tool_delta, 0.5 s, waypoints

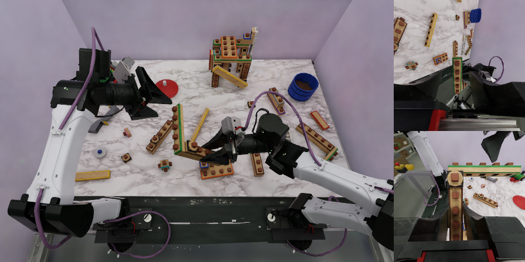R 25 609 258, -99 8 -7, -7 3 100, 31. L -105 531 374, 70 58 42, 61 -79 7, 72. Camera 848, 0 88 48, 100 0 0

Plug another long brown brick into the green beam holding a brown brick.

R500500500500500500469 L489505546503499502499
